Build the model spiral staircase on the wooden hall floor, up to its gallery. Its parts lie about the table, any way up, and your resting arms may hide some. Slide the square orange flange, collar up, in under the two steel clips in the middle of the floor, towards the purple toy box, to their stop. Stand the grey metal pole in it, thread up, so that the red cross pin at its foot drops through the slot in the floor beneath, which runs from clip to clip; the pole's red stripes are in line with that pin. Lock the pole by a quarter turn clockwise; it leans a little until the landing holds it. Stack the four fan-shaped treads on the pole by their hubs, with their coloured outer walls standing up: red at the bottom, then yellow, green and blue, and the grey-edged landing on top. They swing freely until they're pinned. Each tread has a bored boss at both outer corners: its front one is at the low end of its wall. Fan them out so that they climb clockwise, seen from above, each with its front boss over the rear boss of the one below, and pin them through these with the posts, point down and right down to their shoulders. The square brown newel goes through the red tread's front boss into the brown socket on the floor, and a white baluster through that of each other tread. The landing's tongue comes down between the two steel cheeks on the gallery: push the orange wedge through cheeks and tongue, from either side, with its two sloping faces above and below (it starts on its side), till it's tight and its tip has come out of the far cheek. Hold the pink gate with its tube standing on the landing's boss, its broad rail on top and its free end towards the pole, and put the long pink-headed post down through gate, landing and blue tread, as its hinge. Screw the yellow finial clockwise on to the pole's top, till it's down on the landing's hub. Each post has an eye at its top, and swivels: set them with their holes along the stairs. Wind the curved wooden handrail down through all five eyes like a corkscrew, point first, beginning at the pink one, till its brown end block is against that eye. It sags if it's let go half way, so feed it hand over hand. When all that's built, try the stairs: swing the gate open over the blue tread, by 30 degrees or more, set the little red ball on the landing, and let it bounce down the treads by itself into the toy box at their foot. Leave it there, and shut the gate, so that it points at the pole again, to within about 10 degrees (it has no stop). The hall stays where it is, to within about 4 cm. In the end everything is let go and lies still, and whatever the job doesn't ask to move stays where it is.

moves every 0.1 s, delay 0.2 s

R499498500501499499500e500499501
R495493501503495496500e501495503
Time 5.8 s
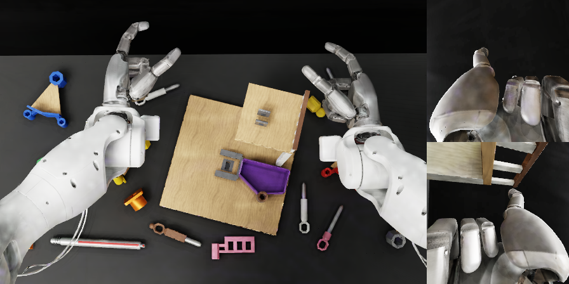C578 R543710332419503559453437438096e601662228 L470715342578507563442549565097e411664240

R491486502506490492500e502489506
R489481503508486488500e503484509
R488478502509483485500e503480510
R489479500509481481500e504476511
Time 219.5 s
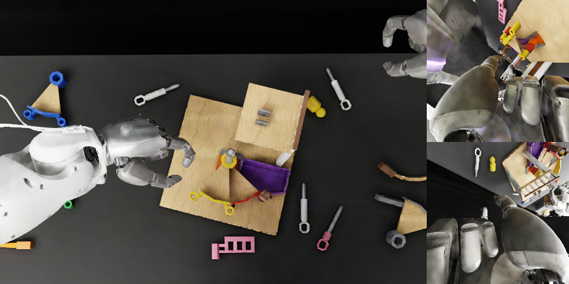C578 R570694331474597502491500400030e610629232 L478717288562571467541507591017e393644233

L479535559496477508500e521519516
L476537557495476508500e524521515
L474537551494475508500e525522513
L473535543494476507500e524522510
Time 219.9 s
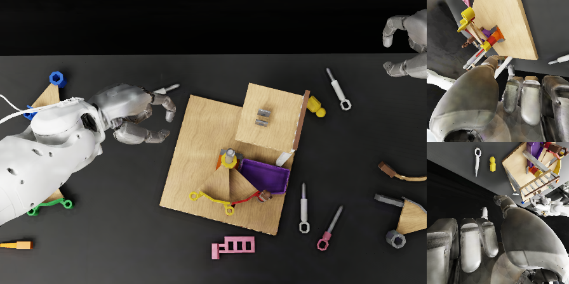C578 R570694331474597502491500400030e610629232 L468732314561578485505515599017e402651239

L475532533494478505500e523520508
L478528523494481504500e520517505
L483521515496486503500e515513503
L491513507498492501500e509508501
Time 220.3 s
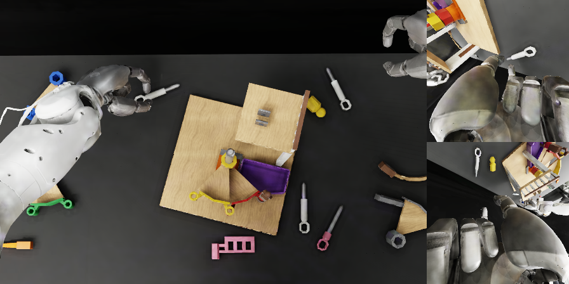C578 R570694331474597502491500400030e610629232 L455747330556583499468523592017e411659243

L497504502499497500500e503503500
hold
hold
hold
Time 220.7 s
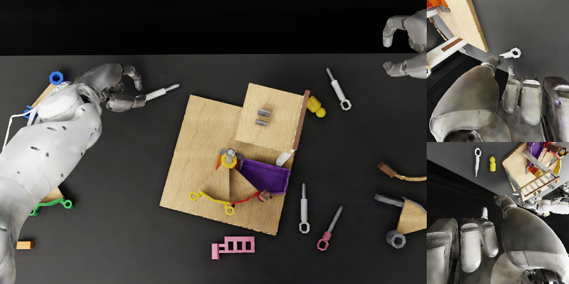C578 R570694331474597502491500400030e610629232 L454749331556583500464525590017e414662243

hold
L501501500500499500515
L502502500500499500515
L503503500500500500507
L502502501
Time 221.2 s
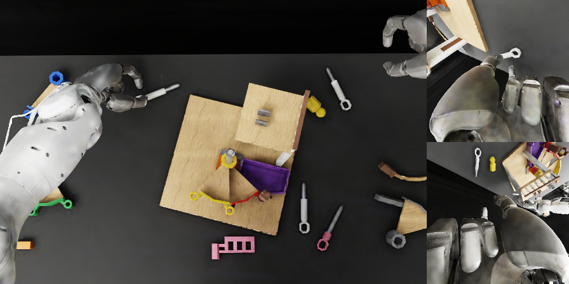C578 R570694331474597502491500400030e610629232 L454749331556583500463525590031e414662243

L502502500500500500494
L502502500500499500494
L502503500
L503503500
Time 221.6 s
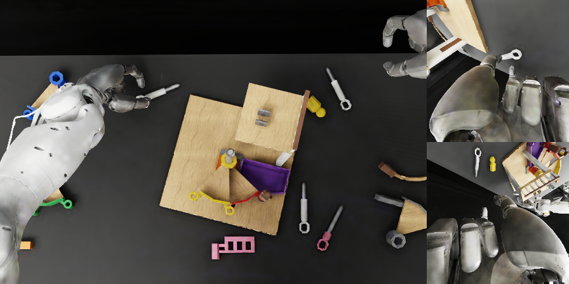C578 R570694331474597502491500400030e610629232 L455750331556583501462525589028e415663244

L503502500
L502501501
L501502501500500500494
L502503500500500500494
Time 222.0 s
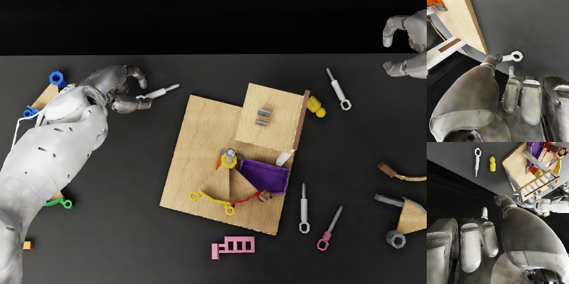C578 R570694331474597502491500400030e610629232 L456751331556583501462524589026e416663244

L503503499
L503502500
L502502501500499500500
L502502500
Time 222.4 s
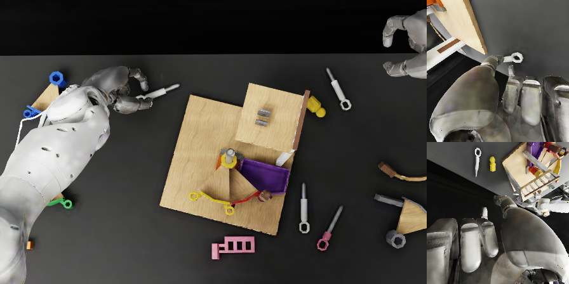C578 R570694331474597502491500400030e610629232 L457752331556583501462525589021e417664244

L502502500
L502503500
L502502500
L502502500
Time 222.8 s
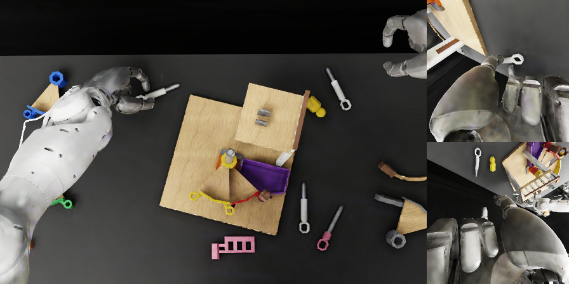C578 R570694331474597502491500400030e610629232 L457753331555583501461525589021e418665244

L502503501
L502502500
L501501500
L500501500
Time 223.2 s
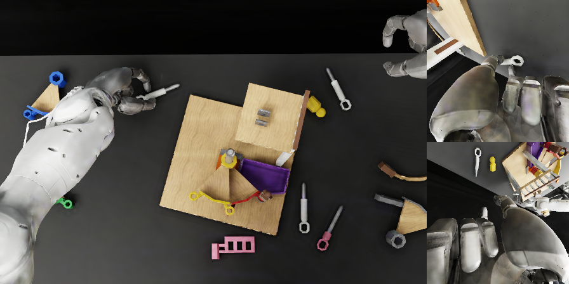C578 R570694331474597502491500400030e610629232 L458754331556583501461525589021e419665244

L501501500
L501502500
hold
L500500500
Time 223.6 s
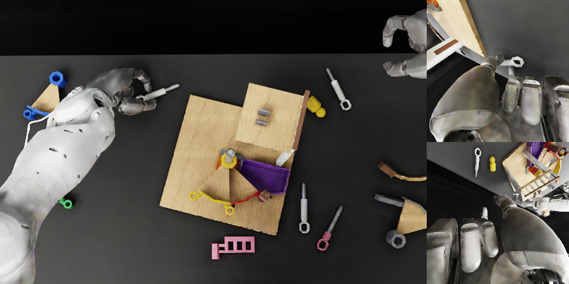C578 R570694331474597502491500400030e610629232 L458755331556583501461525589021e419666244

hold
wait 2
L500500500500500500480
L500500500500500500480
L500500500500500500494
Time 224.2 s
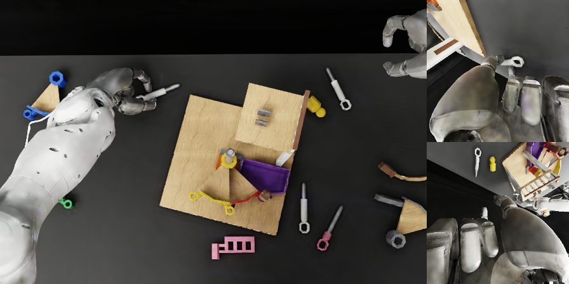C578 R570694331474597502491500400030e610629232 L458755331556583501461525589009e419666244

L500500500500500500494
L500500500500500500494
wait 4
L500494500
L500487500
L498469501
